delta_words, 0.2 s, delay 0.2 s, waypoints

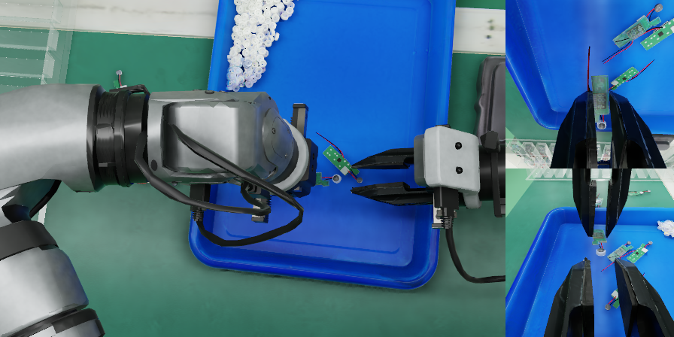R 54 633 99, -94 34 2, 3 2 100, 17. L -4 641 102, 25 97 -3, 9 1 100, 12. Camera 711, -8 98 17, 100 8 0

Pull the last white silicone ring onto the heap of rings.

R left 1 up 3 tipaway 0 close 1 L right 1 ccw 1 close 12
